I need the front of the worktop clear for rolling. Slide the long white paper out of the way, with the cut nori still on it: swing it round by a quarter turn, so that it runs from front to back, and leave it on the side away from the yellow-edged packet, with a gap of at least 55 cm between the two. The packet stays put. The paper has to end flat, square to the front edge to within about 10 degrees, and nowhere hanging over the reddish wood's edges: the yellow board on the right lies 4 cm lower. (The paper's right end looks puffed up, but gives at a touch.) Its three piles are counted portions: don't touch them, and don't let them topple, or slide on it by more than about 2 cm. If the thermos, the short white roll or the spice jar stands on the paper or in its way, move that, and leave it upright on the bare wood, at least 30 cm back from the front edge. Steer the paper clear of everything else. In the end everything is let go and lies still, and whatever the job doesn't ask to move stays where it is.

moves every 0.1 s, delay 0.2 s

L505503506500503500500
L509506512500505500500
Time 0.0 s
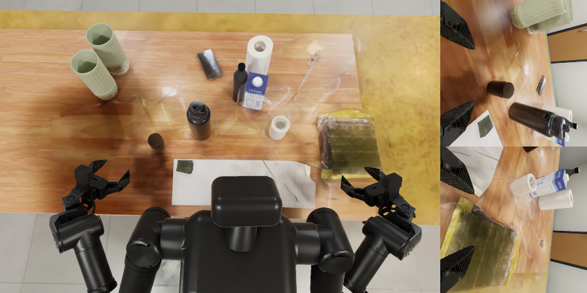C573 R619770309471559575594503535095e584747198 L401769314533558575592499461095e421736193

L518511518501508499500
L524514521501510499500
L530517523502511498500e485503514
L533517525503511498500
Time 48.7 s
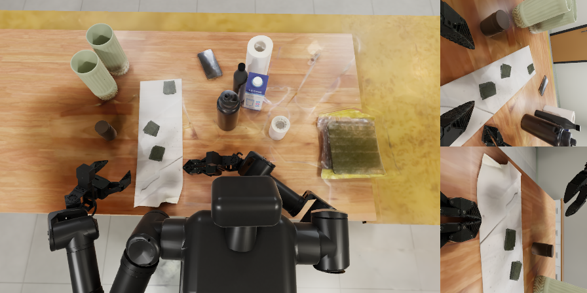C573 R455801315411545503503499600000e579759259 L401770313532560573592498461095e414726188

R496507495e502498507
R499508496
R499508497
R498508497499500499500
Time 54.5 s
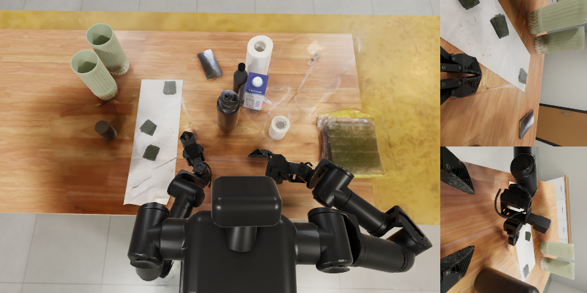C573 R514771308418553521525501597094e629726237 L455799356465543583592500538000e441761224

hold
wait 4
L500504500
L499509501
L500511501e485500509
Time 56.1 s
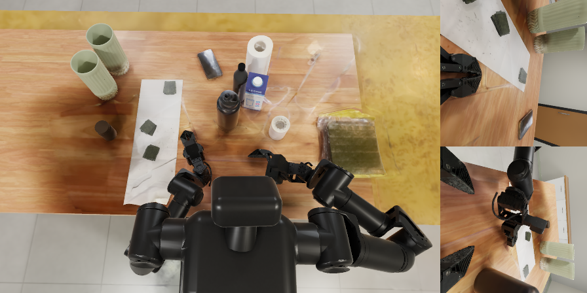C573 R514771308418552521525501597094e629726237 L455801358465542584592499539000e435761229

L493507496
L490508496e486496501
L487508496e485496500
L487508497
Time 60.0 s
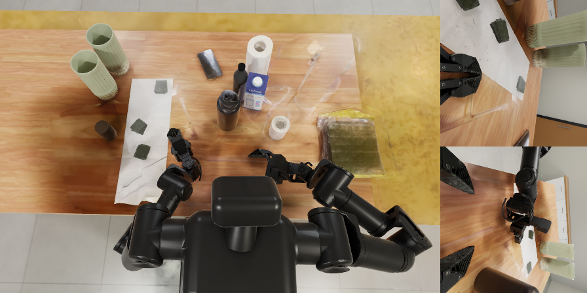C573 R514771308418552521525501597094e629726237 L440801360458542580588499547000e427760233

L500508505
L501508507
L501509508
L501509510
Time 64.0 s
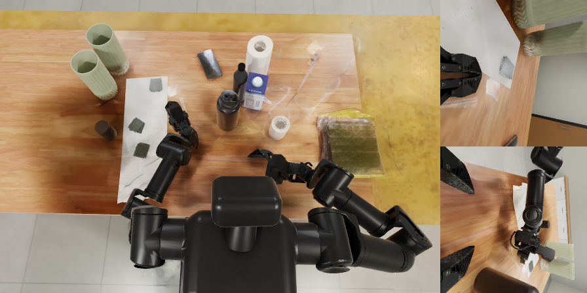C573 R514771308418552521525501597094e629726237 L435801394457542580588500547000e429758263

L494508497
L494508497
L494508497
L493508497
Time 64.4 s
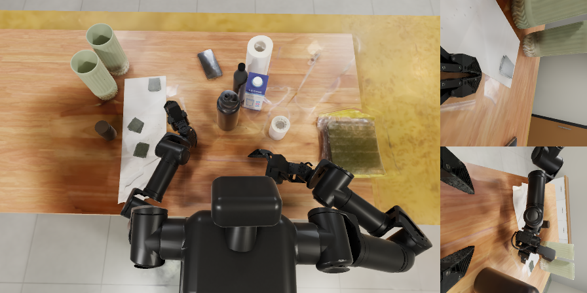C573 R514771308418552521525501597094e629726237 L434801394457542580588500547000e429758264

L494508497
L495508496
L497508496
L497508496
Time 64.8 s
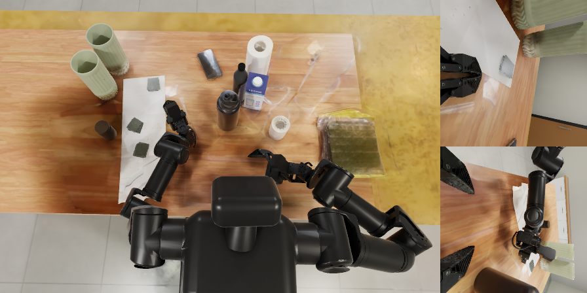C573 R514771308418552521525501597094e629726237 L433801395457542580588500547000e428758264

L497508496
L497508496
L497508496
L497508496
L497508496
L497508496
L497507496
L497507496
L497508496
L497508496
L497508496
L498504495
L499500493
L501488491
L502476492
L505464489500500500540
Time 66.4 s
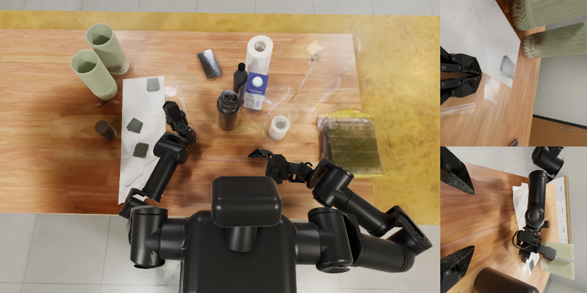C573 R514771308418552521525501597094e629726237 L433801393457543579588501547000e427758263

L508460484500500500540
L513461478501501500540
L515464473501501500540
L517474470500501499540e504505480
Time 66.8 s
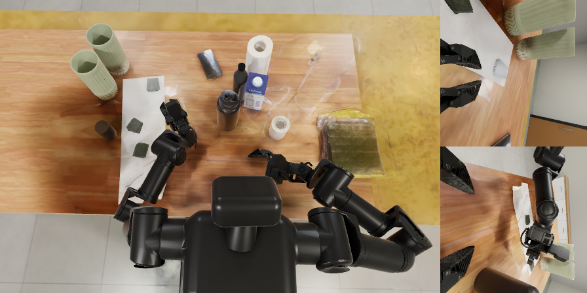C573 R514771308418552521525501597094e629726237 L435787388457544579588501547031e424757260

L517479471500500499540e509507480
L512488476500500499535
L509492482500500500522
L504497490499500500511
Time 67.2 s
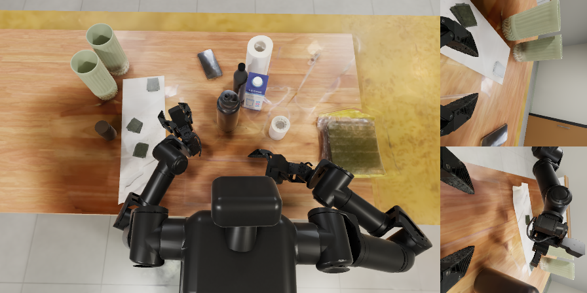C573 R514771308418552521525501597094e629726237 L441777377457543579588500547078e424759254

L503500496e505503496
Le505502497
hold
hold
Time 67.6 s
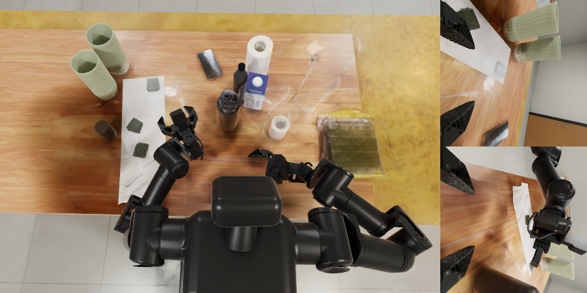C573 R514771308418552521525501597094e629726237 L443775373458544579588501547095e425759252

hold
hold
hold
hold
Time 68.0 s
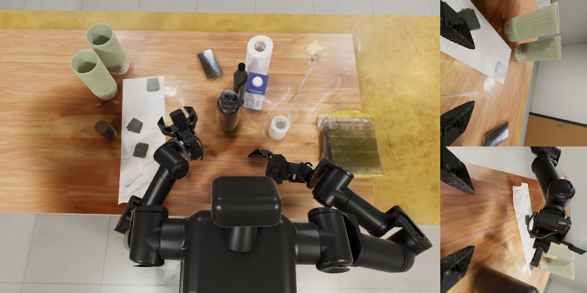C573 R514771308418552521525501597094e629726237 L443775373458544579588500547095e425759251

hold
hold
hold
hold
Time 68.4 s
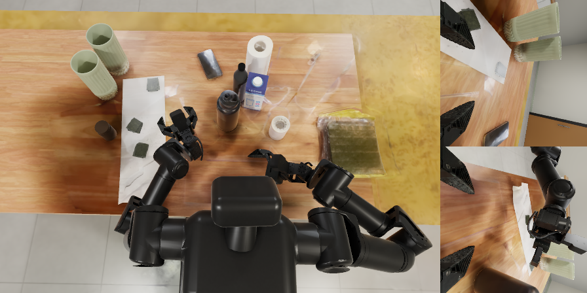C573 R514771308418552521525501597094e629726237 L443775373458544579588501547095e425759251

hold
hold
hold
hold
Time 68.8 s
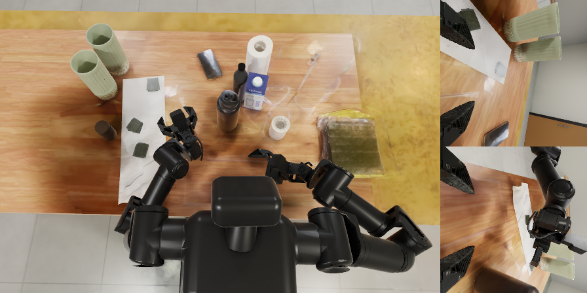C573 R514771308418552521525501597094e629726237 L443775373458544579588501547095e425759251

done
